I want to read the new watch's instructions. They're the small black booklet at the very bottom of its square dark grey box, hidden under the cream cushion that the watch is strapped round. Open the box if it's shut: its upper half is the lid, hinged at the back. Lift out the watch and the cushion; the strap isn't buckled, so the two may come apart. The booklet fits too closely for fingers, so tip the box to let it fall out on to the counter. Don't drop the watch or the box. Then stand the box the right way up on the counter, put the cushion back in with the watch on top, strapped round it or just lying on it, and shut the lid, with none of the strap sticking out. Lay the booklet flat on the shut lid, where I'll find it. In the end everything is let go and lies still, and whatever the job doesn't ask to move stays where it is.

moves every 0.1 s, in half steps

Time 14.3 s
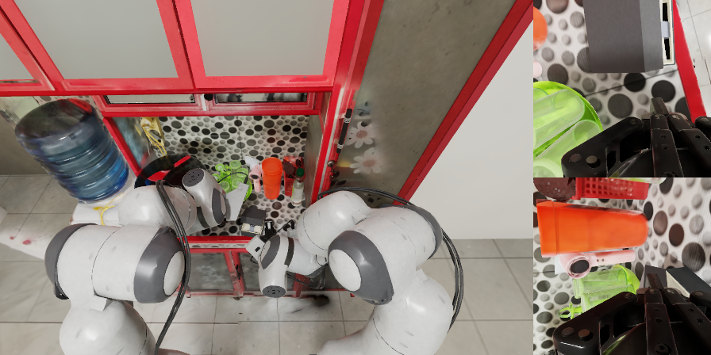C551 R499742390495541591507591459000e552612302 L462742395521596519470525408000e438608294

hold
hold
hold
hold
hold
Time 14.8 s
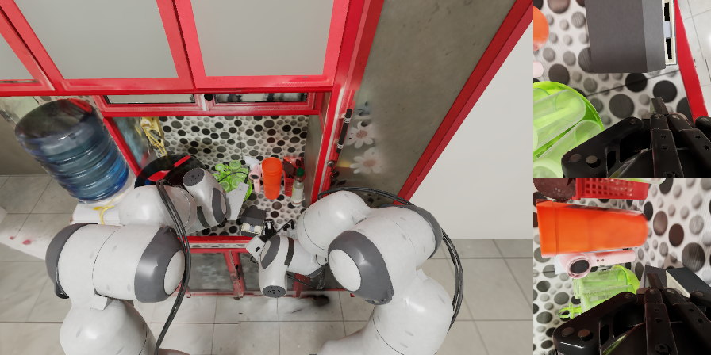C551 R499742390495541591507591459000e552612302 L462742395521596519470525408000e438608294

R492504471 L492480503494496506515
R486508443 L486462505489492511515
R490506443 L486464503489494511513
R481508445508510501500 L484452501485492513520
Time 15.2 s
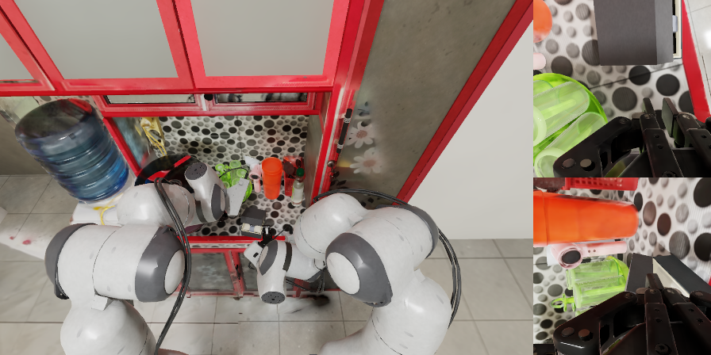C551 R496744385493543590507590458000e549612302 L461739398517597517472521406017e438608294

R473508450516520501500 L480444495481492517515
R458518467526532502500 L476432494479490521528
R445534481528538502500 L472426496477488521519
R444552498528542502500 L470424496477488523531
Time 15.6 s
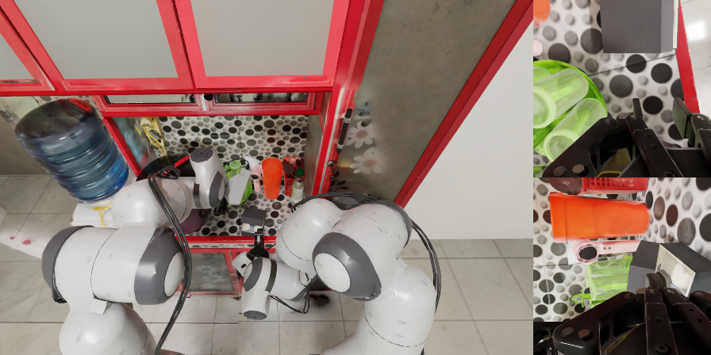C551 R489742380503529596500596471000e543617306 L459732399509599509475511404040e438608292

R449566513524546502500 L468426498477488523526
R476568533514538499500 L474446494483490519517
R501564546504528496500 L482466493489494513509
R523550556500520494500 L487484489493496510500
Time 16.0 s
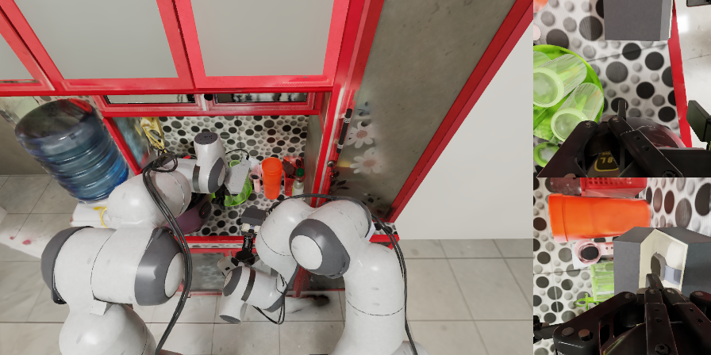C551 R483748384514522597494598479000e534630318 L457724400503600503479503402062e439607292

R532532560500516494500 L487494487494498508500
R525510552500510494500 L487494487496498508500
R517496541498508494500e509506509 L487494487496500508500
R514488533496506494500e512496501 L491494491496500506500
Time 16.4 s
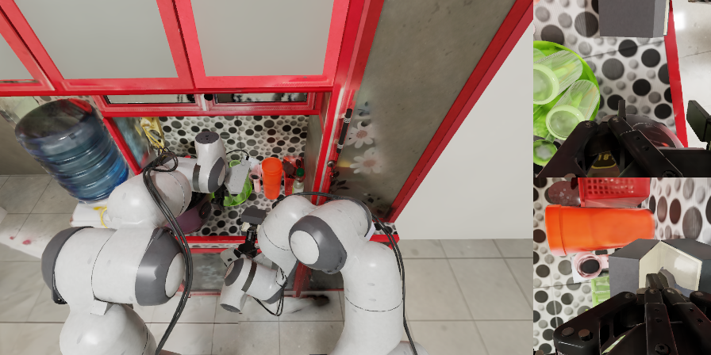C551 R485749391518520596493598481000e535632321 L456724399501600501479501402062e439607292

R512482533497504492500 L494494494
R516476535497502492500 L496494496
R518474537497502492500 L498496498
R520476539496502494500
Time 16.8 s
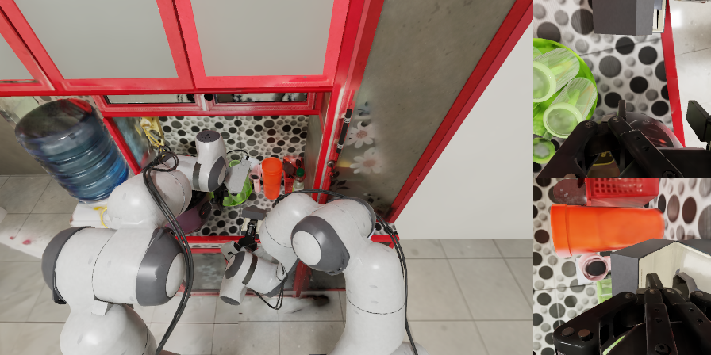C551 R486746395519520596493598481000e536631320 L455724399500600500479500402062e439607292

R520478539496502494500
R519482541496502494500
R519486543496502494500
R519492545496502494500
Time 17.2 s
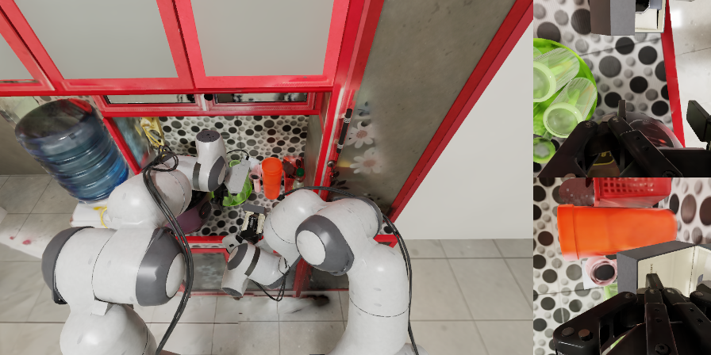C551 R487742401519520596493598481000e538629319 L455724399500600500479500402062e439607292

R519494545496502494500
R519498547494502494500
R519498547494502494500
R519500547496502494500
